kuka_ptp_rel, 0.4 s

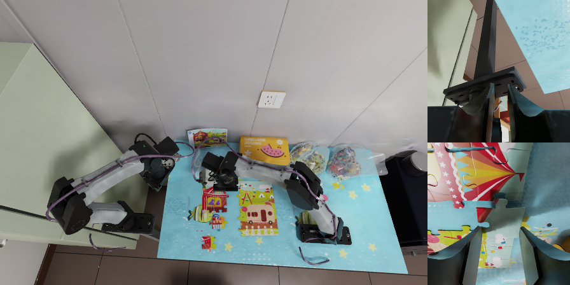R joints 66 131 105 -61 0 -27, 184 -22 30, 2 4 -100, 100 6 2, 44. L joints -40 76 56 -70 0 -12, 127 284 116, 0 0 -100, -47 -88 0, 16. Camera -126 46 1001, 47 2 -88, 6 -100 1

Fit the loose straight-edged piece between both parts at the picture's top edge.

R: PTP_REL {A1 -0.17, A2 0.84, A3 0.71, A4 -0.87, A5 -0.11, A6 0.23}
R: GRIP(0.0)
L: GRIP(15.5)
